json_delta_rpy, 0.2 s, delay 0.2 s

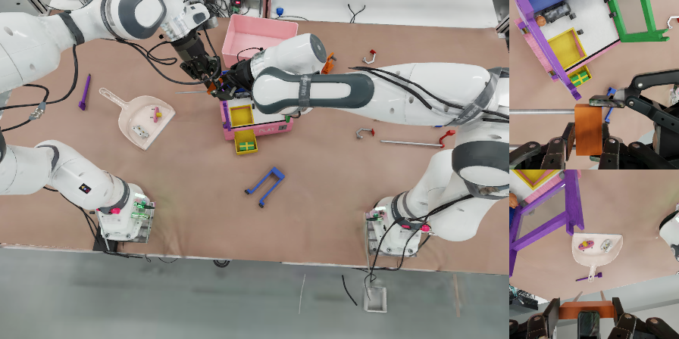R 305 148 373, 14 75 -65, -95 28 11, 58. L 307 162 379, -24 -38 -89, -20 -88 43, 29. Camera -207 10 1090, 32 1 -95, 5 -100 1

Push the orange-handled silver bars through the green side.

{"right": {"position": {"x": -0.4, "y": -0.4, "z": 1.1}, "rotation": {"roll": 0.1, "pitch": 0.3, "yaw": -0.1}, "grip": 0.21}, "left": {"position": {"x": -1.1, "y": -0.9, "z": -1.3}, "rotation": {"roll": 0.0, "pitch": 0.5, "yaw": 0.0}, "grip": 0.53}}
